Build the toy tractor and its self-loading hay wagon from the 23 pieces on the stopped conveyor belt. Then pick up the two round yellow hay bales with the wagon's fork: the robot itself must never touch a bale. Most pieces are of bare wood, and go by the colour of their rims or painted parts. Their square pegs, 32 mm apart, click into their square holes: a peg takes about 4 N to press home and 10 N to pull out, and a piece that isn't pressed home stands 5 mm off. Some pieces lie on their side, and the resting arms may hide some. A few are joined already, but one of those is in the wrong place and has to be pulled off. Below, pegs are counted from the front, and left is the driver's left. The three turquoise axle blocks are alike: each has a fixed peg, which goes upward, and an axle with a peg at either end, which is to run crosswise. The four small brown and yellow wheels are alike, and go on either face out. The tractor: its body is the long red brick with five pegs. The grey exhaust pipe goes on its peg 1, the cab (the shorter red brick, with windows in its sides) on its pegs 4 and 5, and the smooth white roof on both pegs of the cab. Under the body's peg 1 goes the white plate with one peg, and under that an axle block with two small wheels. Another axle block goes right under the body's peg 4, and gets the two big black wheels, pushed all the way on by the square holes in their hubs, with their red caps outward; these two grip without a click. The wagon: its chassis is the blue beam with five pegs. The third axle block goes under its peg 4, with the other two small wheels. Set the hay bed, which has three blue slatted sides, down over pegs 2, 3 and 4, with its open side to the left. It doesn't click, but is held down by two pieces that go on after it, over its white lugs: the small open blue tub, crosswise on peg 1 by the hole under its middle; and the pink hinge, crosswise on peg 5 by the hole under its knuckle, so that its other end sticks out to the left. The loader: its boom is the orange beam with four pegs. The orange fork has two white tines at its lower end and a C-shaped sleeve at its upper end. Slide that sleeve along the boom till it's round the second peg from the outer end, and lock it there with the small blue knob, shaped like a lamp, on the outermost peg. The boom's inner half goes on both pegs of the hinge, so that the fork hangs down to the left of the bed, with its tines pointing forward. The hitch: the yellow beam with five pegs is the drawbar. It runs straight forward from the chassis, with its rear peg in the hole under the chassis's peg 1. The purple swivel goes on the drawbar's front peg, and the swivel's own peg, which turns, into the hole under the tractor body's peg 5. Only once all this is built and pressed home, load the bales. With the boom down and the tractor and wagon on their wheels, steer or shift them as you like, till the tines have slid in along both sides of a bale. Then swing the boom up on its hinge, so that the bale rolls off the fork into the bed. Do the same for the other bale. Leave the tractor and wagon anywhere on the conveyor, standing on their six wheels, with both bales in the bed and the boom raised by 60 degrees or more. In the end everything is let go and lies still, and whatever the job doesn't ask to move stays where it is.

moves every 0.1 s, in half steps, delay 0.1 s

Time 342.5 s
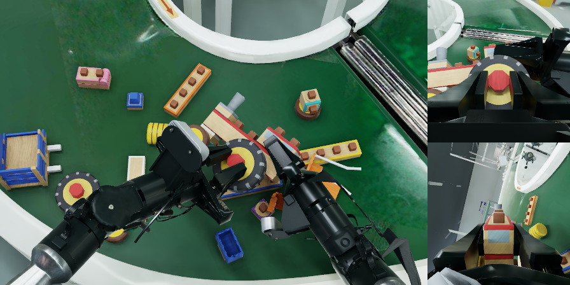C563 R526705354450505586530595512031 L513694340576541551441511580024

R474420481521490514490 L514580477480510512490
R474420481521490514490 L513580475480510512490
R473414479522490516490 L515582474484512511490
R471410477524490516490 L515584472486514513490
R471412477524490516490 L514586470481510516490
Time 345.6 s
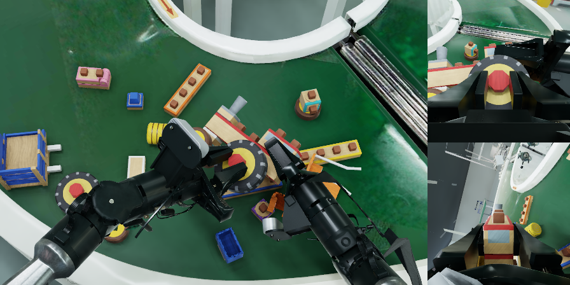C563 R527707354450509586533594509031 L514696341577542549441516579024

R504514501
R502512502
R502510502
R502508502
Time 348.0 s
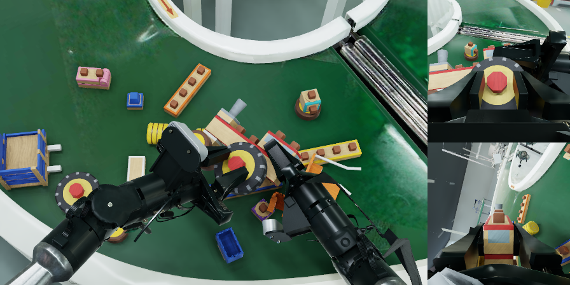C563 R527708354450511586534594508031 L513696340577541550441515579033

R511502504495506507490 L438524496482494514500
R518504507488510513490 L437556511474492522504
R522506508483514518490 L435572520470490525500
R522506508483512518490 L443564522476488521500
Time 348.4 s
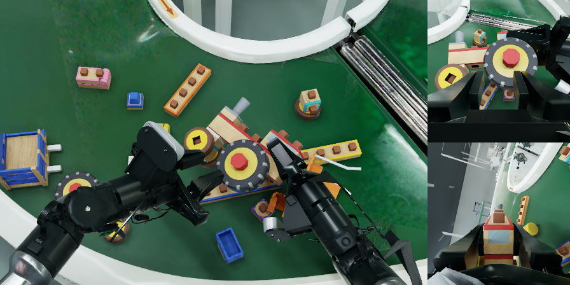C563 R529709355453512587532595504031 L502698339572550549437517576035

R517500505487510517490 L453554522479488517500
R508492500494506511490 L471534518486492511500
R504488499497504507490 L486518513491496506500
R500488498 L494510511
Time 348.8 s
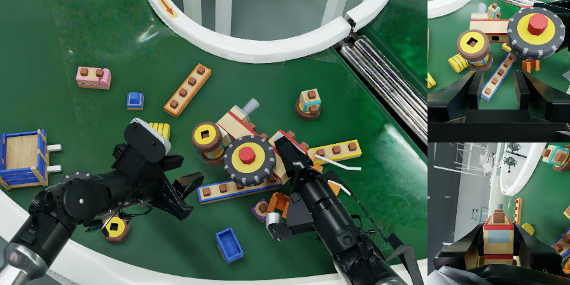C563 R532711356457516589526596495031 L495705341565560547432519571036

R497488496 L497508513
R495486497 L499508513
R495486497 L499508513
R495488497 L498504509
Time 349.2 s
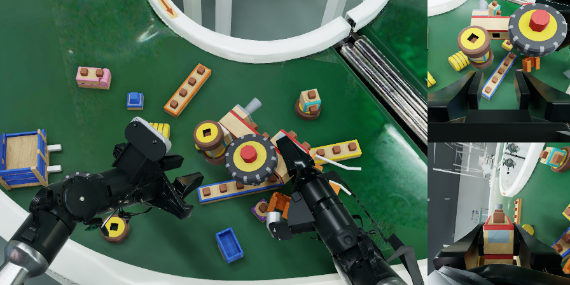C563 R532711356458516589526596495031 L495706341564561546432519571036

R496492499 L497502507
R498496498
hold
hold
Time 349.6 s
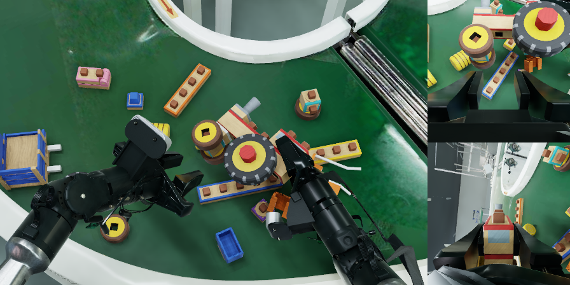C563 R532710355458516589525597495031 L495706342564562546431519570036

hold
hold
R509508502495504503490 L485508505496496503508
R517518505487508507490 L471518510493492506508
R526520507480514514490 L446538513484486513500
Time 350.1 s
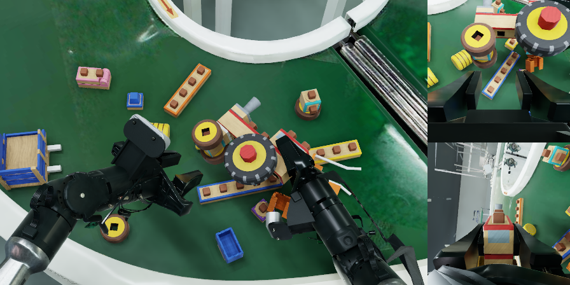C563 R532710355458516589524597494031 L494707343563563546430519569041

R532518508478518521490 L429554515475482519500
R540516506472524532490 L398572513467472527507
R546514505467528539490 L376582511462466534507
R547514500464530544490 L360580506461462537500
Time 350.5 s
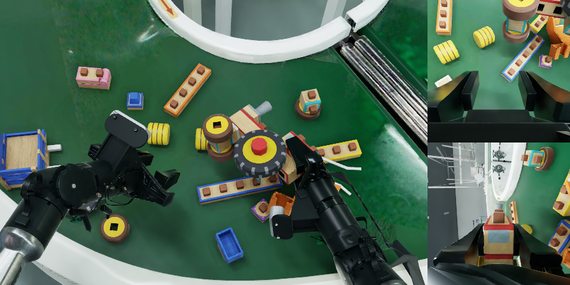C563 R536714356466524591510597478031 L480716346549575544420519557047

R544516495463532547490 L355574501463460536500
R539518490461530549490 L362560494466460536500
R532520485461528549490 L369552490470462533500
R525522481461526551490 L387538487475466530500
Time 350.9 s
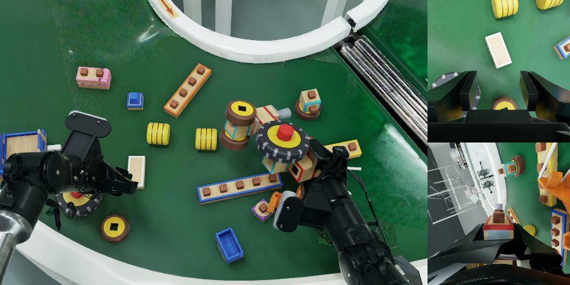C563 R543715354475535590479589460031 L457726346524590536406512533049

R518522478461526551490 L401532486479472527500
R509522474461524551490 L428522486486480519500
R504522471461522551490 L448516486489488515500
R495522468461520551490 L469510488492496512500
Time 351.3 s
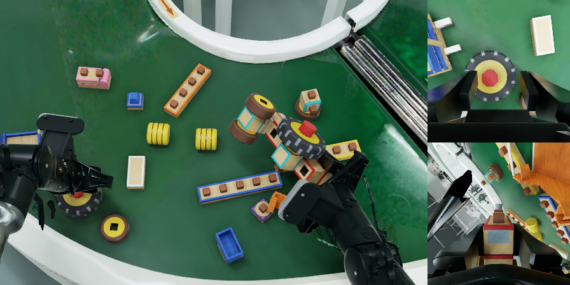C563 R545717350477546586447568449031 L443730346509595529401504516049

R489524466461520551490 L481508490494500509500
R480522463460518551490 L487508488495502507500
R473522461460514551490 L490508490495502507500
R462520457460510553490 L490508490495502507500
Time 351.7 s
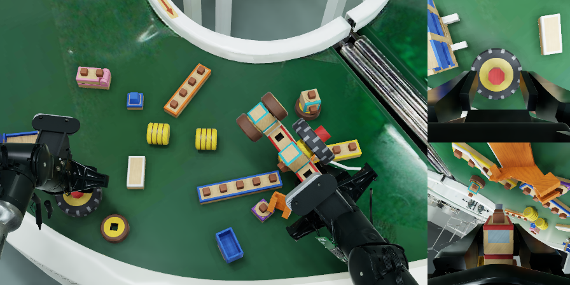C563 R543718345474555579422537449031 L442731345507596529401503514049

R454520454460508551490 L490508490495502507500
R448518454460506551490 L492506491497502505500
R440520449456504552490 L496506493
R432520447454500552490 L499504494
